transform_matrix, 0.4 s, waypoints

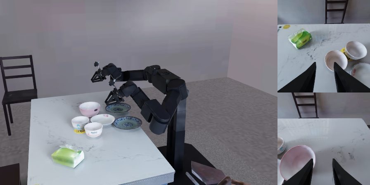R 591 -231 237, 87 -1 -50, -1 -100 1, 35. L 590 228 234, 86 -1 -51, -1 -100 0, 34. Base. Camera 913 1690 841, -31 -89 -34, -94 33 0
right matrix: 0.496 -0.011 0.868 0.591 0.000 -1.000 -0.013 -0.231 0.868 0.007 -0.496 0.237; gripper: 0.035
left matrix: 0.505 -0.009 0.863 0.590 -0.002 -1.000 -0.009 0.228 0.863 0.003 -0.505 0.234; gripper: 0.034
base: 0.000 0.000 0.000

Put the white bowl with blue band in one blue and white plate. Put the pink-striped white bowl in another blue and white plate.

right matrix: 0.496 -0.011 0.868 0.591 0.001 -1.000 -0.013 -0.231 0.868 0.007 -0.496 0.237
left matrix: 0.506 -0.009 0.863 0.590 -0.003 -1.000 -0.009 0.228 0.863 0.002 -0.506 0.234
base: 0.013 0.000 0.000
